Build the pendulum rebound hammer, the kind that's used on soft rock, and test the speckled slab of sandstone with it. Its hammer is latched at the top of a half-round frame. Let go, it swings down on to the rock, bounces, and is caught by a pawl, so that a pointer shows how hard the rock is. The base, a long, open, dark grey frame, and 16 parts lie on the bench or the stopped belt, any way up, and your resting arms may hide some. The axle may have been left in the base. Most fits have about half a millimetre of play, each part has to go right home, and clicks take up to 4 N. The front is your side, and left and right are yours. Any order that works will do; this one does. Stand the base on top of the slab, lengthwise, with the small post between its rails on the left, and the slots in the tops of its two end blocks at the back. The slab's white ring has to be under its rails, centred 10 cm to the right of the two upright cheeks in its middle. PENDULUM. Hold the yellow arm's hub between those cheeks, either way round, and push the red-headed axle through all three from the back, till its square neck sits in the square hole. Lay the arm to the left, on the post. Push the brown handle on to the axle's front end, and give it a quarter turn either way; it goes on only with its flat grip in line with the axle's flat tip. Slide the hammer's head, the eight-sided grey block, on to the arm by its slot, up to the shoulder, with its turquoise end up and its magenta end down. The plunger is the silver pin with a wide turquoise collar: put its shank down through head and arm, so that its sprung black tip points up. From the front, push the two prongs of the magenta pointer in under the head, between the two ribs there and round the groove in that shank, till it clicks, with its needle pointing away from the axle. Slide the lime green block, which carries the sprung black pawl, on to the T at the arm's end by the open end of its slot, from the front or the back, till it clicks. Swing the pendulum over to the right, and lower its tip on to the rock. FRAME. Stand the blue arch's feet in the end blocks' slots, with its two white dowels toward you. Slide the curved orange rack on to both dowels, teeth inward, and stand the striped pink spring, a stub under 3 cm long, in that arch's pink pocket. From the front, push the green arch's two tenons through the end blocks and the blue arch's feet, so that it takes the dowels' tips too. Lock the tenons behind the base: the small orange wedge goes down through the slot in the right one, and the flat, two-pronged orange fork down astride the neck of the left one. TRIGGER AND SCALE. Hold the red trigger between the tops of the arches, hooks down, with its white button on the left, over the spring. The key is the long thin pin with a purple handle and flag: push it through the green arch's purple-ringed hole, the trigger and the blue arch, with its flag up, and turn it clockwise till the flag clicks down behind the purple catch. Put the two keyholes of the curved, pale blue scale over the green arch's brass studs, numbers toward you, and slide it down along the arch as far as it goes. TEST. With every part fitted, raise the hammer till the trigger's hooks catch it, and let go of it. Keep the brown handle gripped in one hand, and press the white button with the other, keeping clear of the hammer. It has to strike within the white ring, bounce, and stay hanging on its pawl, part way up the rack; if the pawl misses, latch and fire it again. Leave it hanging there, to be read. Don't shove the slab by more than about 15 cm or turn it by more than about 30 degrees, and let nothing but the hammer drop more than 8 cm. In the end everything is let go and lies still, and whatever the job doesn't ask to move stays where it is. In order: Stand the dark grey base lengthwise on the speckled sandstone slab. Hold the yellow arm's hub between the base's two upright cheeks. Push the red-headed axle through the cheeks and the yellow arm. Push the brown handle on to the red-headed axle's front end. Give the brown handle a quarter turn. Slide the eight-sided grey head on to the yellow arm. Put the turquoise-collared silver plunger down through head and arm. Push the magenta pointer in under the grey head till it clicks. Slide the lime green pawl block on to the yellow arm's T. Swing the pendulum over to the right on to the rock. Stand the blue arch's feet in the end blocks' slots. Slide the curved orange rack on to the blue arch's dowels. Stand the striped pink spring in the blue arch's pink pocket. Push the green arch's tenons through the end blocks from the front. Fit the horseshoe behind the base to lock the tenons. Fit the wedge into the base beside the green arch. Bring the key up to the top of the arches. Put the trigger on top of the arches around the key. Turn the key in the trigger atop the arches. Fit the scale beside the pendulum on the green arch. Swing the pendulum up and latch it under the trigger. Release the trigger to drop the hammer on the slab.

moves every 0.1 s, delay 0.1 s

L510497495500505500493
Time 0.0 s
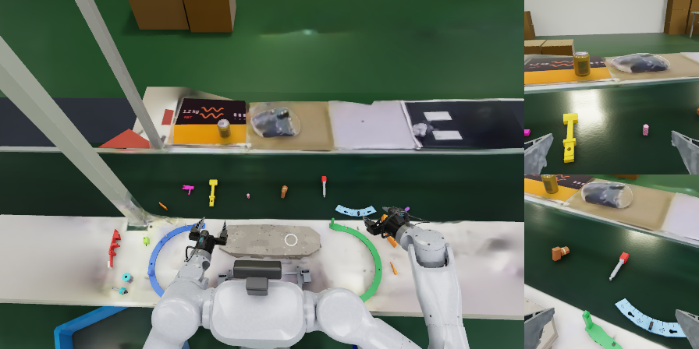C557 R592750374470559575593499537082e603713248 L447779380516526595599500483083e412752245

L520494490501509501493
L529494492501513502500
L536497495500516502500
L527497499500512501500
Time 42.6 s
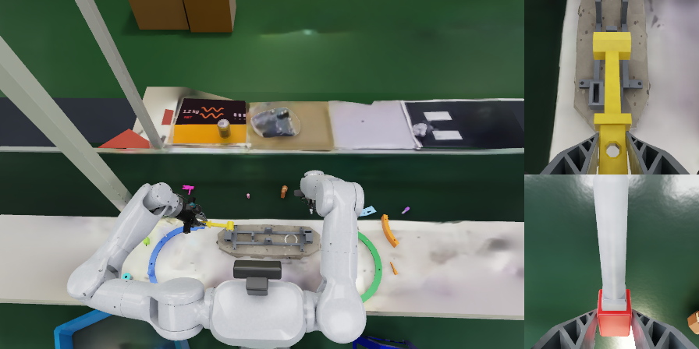C557 R545808420502595532400502497020e547685353 L438780376553585499499499400018e376720305

R492496487497497499490
R492496487497497499490
R492496487497498500490
R493495487497498500490
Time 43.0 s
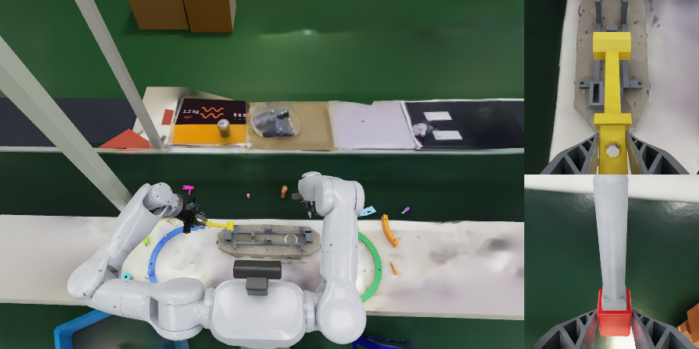C557 R542807415501596527400502495020e547682352 L438780376553585499499499400018e376720305

R493495488497497499490
R493495488497497499490
R492495488497497499490
R492494488497498499490
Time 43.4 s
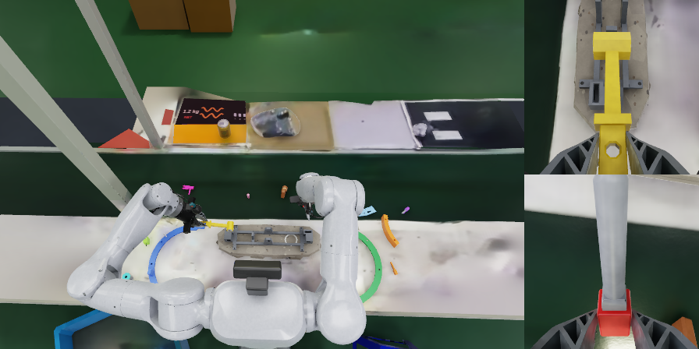C557 R539805409501597523400503491020e546679351 L438780376553585499499499400018e376720305

R492494488497498500490
R492494488497497500490
R493494487497497500490
R492494487497497500490
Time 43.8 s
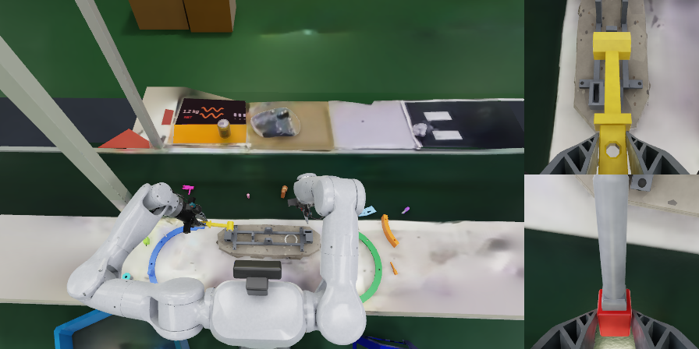C557 R537803404500598519401502488020e545676350 L438780376553585499499499400018e376720305

R492495488497497499490
R492494489498497499490
R492493489498497500490
R493493488497497500490
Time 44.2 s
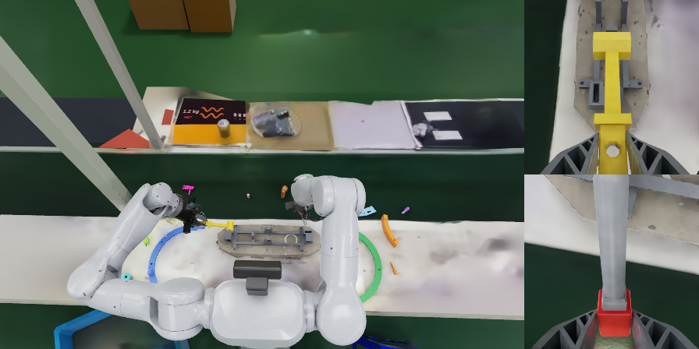C557 R534801400500599515401502485020e544673348 L438780376553585499499499400018e376720305

R493493488497497500490
R492493488498497500490
R492492488498497500490
R492493488498497499490
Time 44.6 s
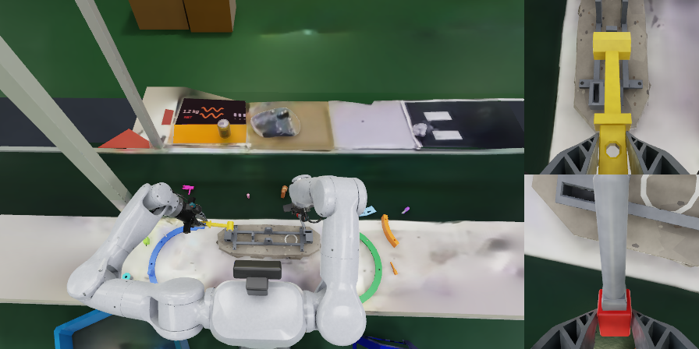C557 R531799395499599511402501481020e544670347 L438780376553585499499499400018e376720305

R493493489498497499490
R492493489497497500490
R493492490498497500490
R492492490498497500490
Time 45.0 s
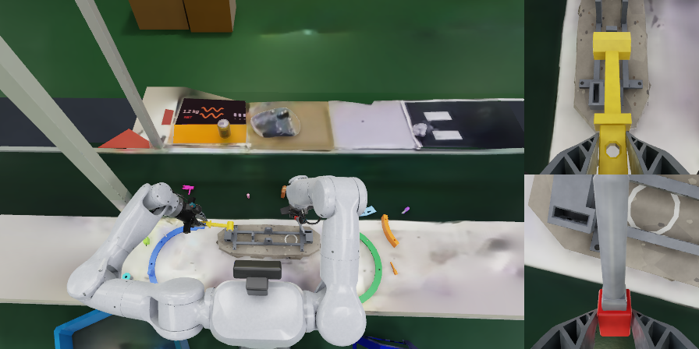C557 R528796390499600508402500478020e543667345 L438780376553585499499499400018e376720305

R492492488498497500490
R493492489498497500490
R493492489498497499490
R493492489498497499490
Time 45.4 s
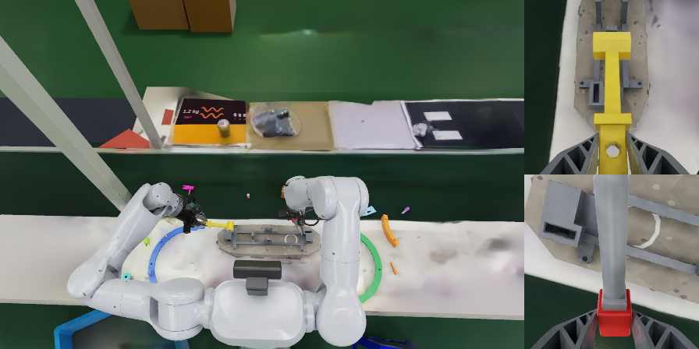C557 R525793386498600505403500474020e543664343 L438780376553585499499499400018e376720305

R492492489498497500490
R492495489498497500490
R492497489498496500490
R491498487498496500490
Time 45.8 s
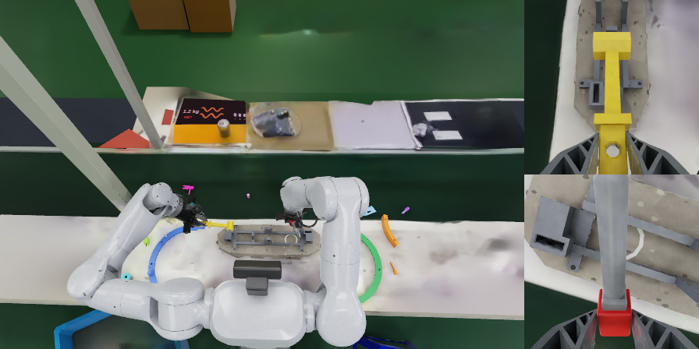C557 R522791382498600502405499470020e542662342 L438780376553585499499499400018e376720305

R491498487498496500490
R491499487498496500490
R491499488498496500490
R491499488498496500490
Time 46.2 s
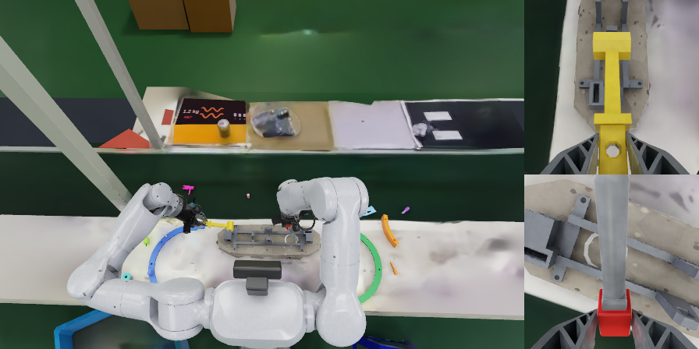C557 R518791377497600499406497466020e541661341 L438780376553585499499499400018e376720305

R492498489498497500490
R492499488498497500490
R491500488499496500490
R491501488499496500490
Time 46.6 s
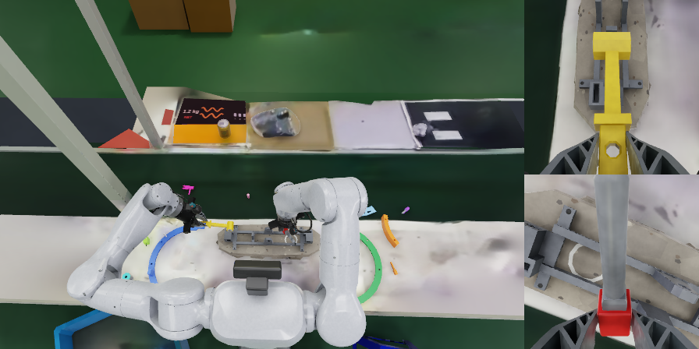C557 R515791372496600496408495462020e540661340 L438780376553585499499499400018e376720305

R491501489498496500490
R490502489498496500490
R490502488498495501490
R491502487498495501490
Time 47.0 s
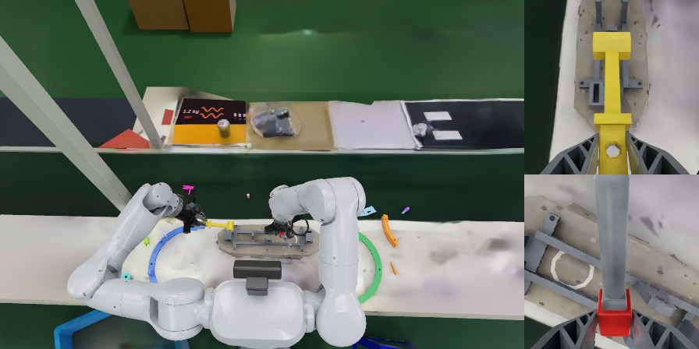C557 R511791368496600494410494457020e539660340 L438780376553585499499499400018e376720305

R491502488499496500490
R490501488499496500490
R489501488499496501490
R489500489499496501490
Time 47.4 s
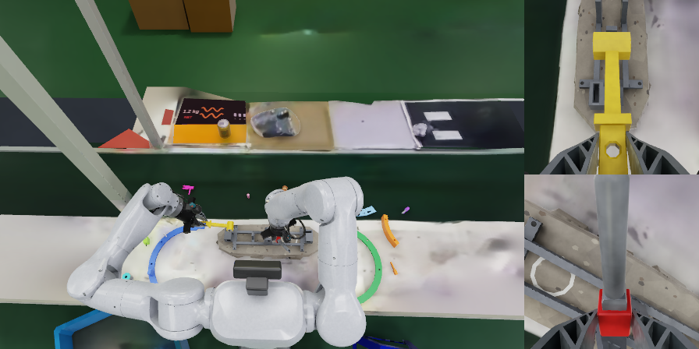C557 R507792363495600492412492453020e538661340 L438780376553585499499499400018e376720305

R489500489499496501490
R490500489499495501490
R490500489499495501490
R489500489499496501490
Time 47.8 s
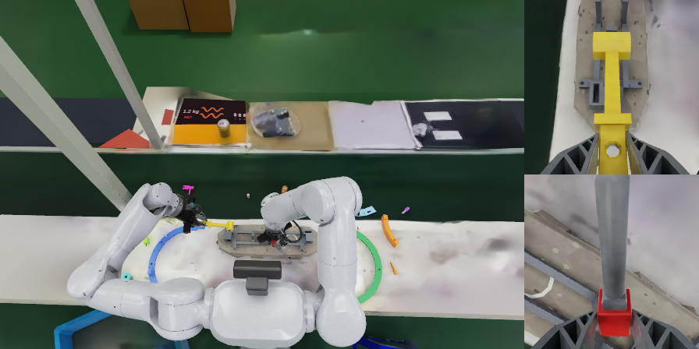C557 R503792359493599490415489448020e537661340 L438780376553585499499499400018e376720305

R489500490499496500490
R490499490499496500490
R489499490500495501490
R489498490500495501490
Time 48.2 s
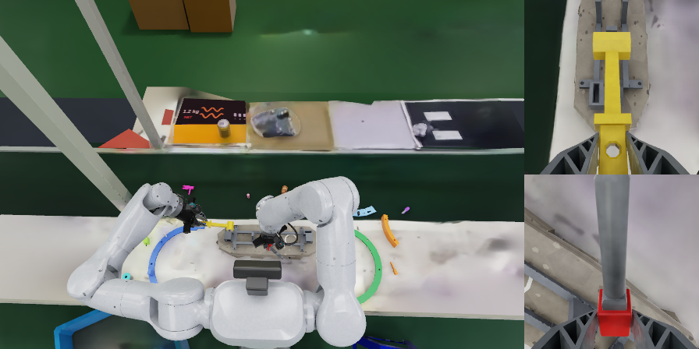C557 R498791355493599489419488443020e535661340 L438780376553585499499499400018e376720305

R488498491500495501490
R488498491500495501490
R489498490500495501490
R489498491500496501490
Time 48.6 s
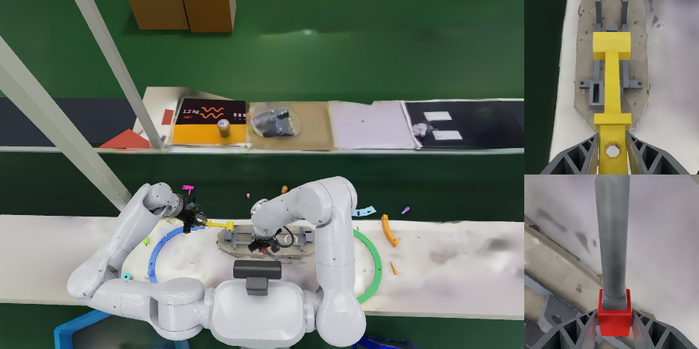C557 R493790352491599488423486438020e534660340 L438780376553585499499499400018e376720305

R489498492500496501490
R489498492500496502490
R488497493501495502490
R487497493501495502490
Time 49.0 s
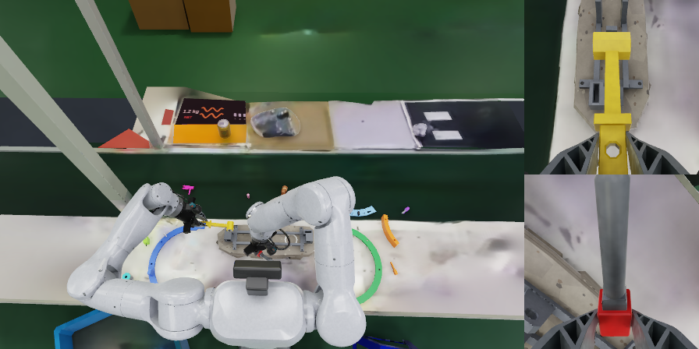C557 R488789349489599488426484434020e533660339 L438780376553585499499499400018e376720305

R487497493501495502490
R488497493501496502490
R488496493501496502490
R488496493501495501490
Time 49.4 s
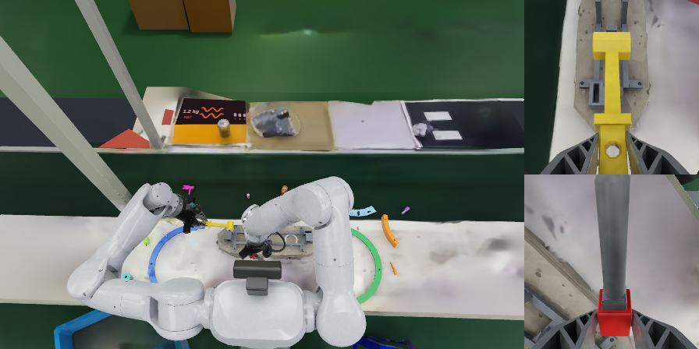C557 R483788346486598488431482430020e532660339 L438780376553585499499499400018e376720305

R488497494501495501490
R488501495501496502490
R487504496502496502490
R487506495502496502490
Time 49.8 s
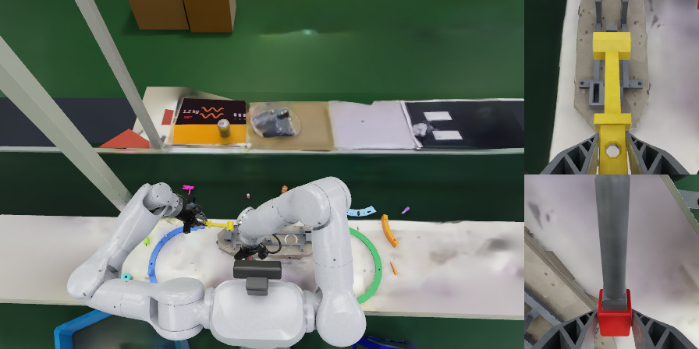C557 R478788344484598489435481426020e530661339 L438780376553585499499499400018e376720305

R487507495502496502490
R487507495501496502490e498510508
R487506495501496502490e499511508
R486506495501496503490
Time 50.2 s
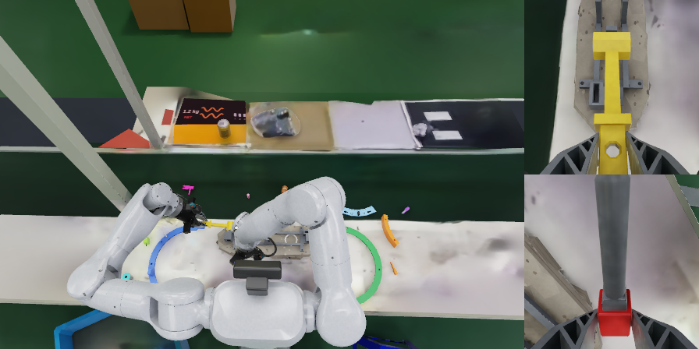C557 R472790343482598491440481422020e528663341 L438780376553585499499499400018e376720305

R488505496501497502490
R489507496501497502490
R488508498502497502490e498512508
R487509498502497502490e499515509
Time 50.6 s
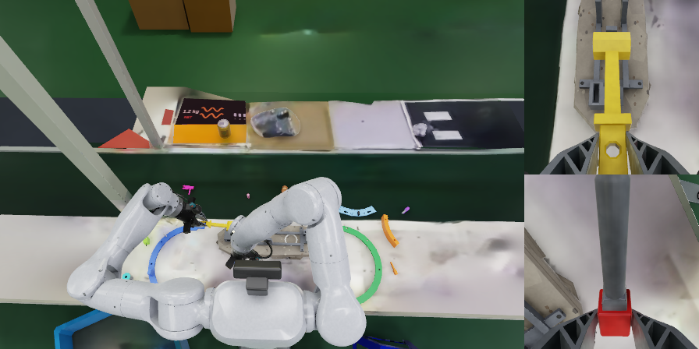C557 R468792342479598492444482419020e527667343 L438780376553585499499499400018e376720305

R486509497502497503490
R487509497502497503490
R488509496502497502490
R487509497502497502490e499516508
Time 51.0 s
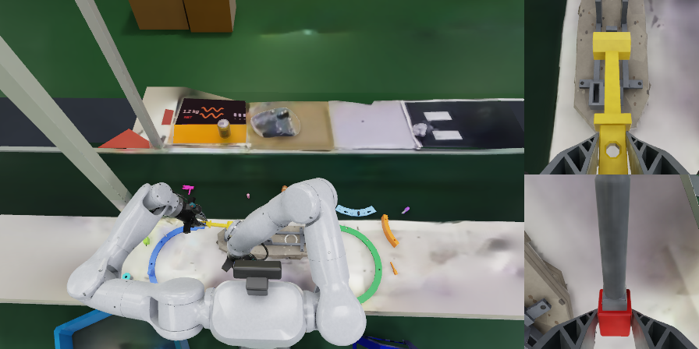C557 R463796341475597495448482417020e526672346 L438780376553585499499499400018e376720305

R488509498502497502490e502517510
R487508497501498503490
R486507500502498504490
R486507500503497503490
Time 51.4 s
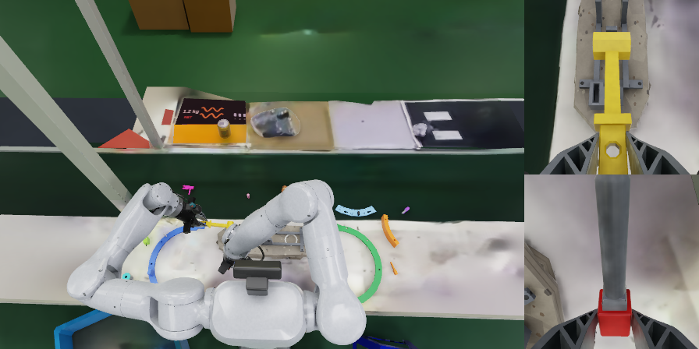C557 R457798342471596497452483414020e525677348 L438780376553585499499499400018e376720305

R487507499503497503490e499516507
R487508500504497503490e502519508
R486507499502498503490
R486507499502498503490
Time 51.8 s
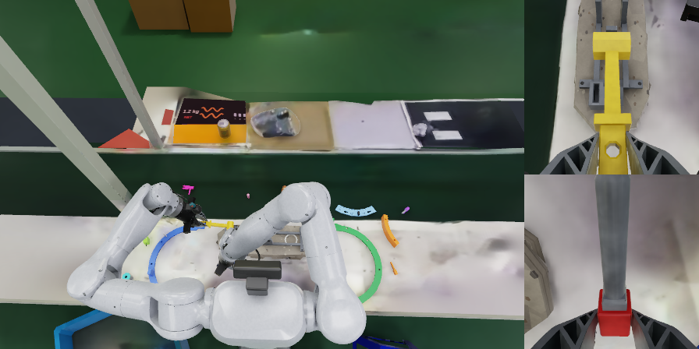C557 R452801342467595500455485412020e524682350 L438780376553585499499499400018e376720305

R487506499503498503490
R488507500503498503490e501517505
R488507502504498503490e503520507
R487506502503499504490
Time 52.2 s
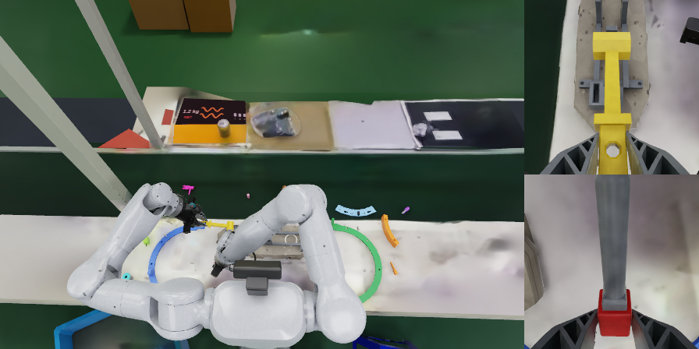C557 R447803343463593504459488410020e522687351 L438780376553585499499499400018e376720305

R486506502503499504490
R487506503504499503490
R487507502504498503490e499518503
R487507502504498503490e502521504
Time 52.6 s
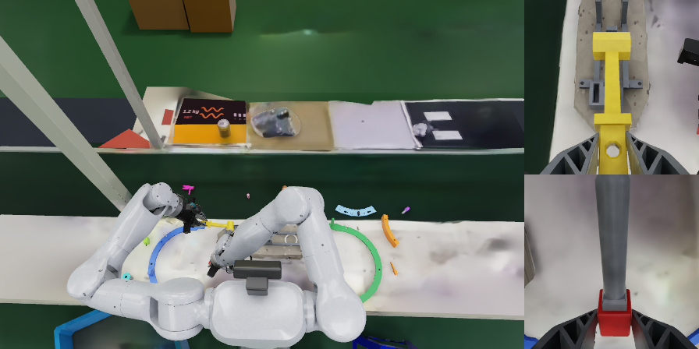C557 R441805345458590509462491408020e522692352 L438780376553585499499499400018e376720305

R489509501502499503490
R490510503502499503490
R491512503503499502490
R491512503503500502490e501523502
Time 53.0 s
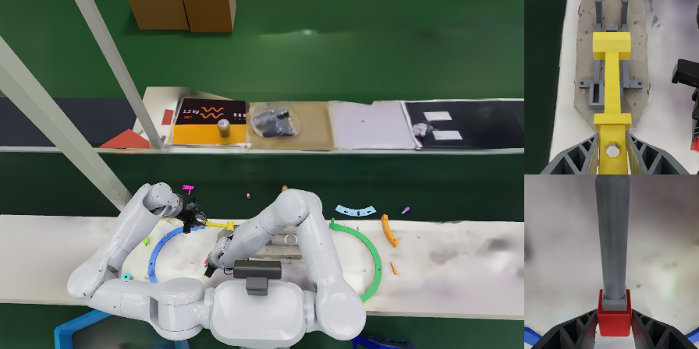C557 R437809346454588512463493408020e521699353 L438780376553585499499499400018e376720305

R492512502503499502490e504525503
R493510501502500503490
R494509502502500502490
R495509502502500501490
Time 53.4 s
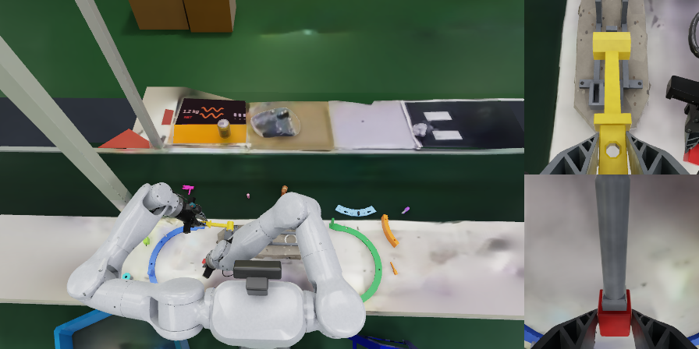C557 R434812348451586516463496407020e522706353 L438780376553585499499499400018e376720305

R494508501502500502490e504518500
R496506500e507519501
R498506499
R498506501500500500490
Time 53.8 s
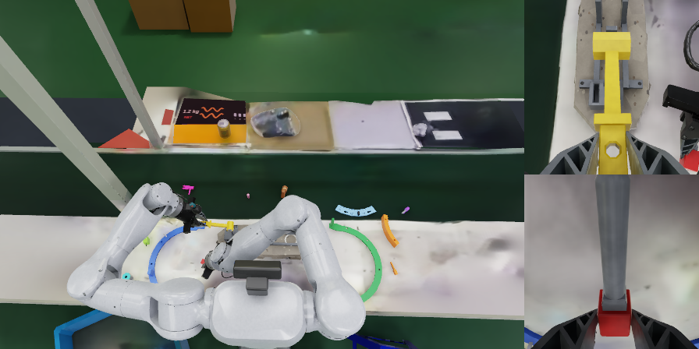C557 R432815348449584517463497407020e522711353 L438780376553585499499499400018e376720305

R498506501
R499507499501499500490e505514500
R499506499e507516500
R499506499500501501490
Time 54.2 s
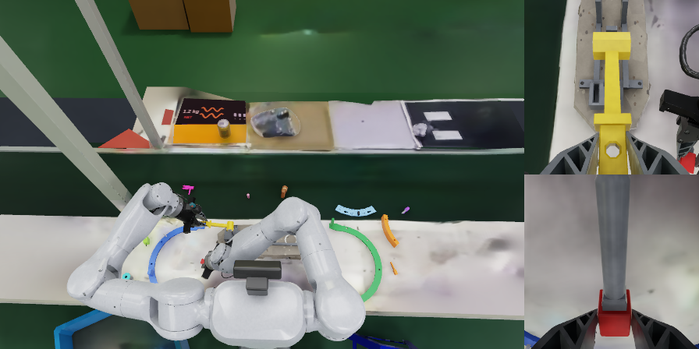C557 R432817348449584517464498407020e523714353 L438780376553585499499499400018e376720305

R498505501
R499505501
R499506500e504511499
R498506499501499501490e505513499
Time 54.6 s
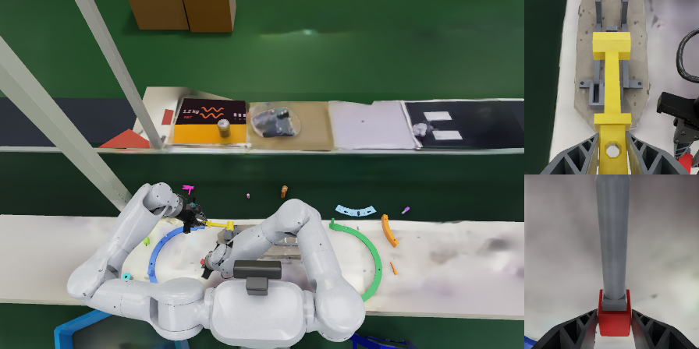C557 R431819349448584519464499407020e524717353 L438780376553585499499499400018e376720305

R499505500
R499505501
R499505501
R499505500
